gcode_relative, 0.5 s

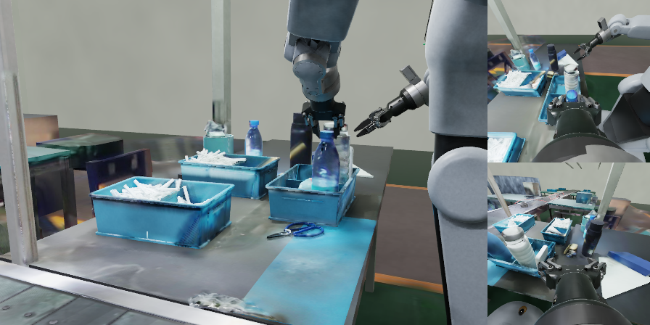R 299 -349 170, 79 19 -58, 25 -97 3, 102. L 298 7 210, 8 -77 -64, -100 -10 -1, 36. Camera 52 1022 352, 41 -89 -20, -91 -41 0

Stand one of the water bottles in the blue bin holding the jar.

T2 G91 G1 X-0.5 Y0.7 Z-14.7 A0.0 B0.0 C0.0 S0.0
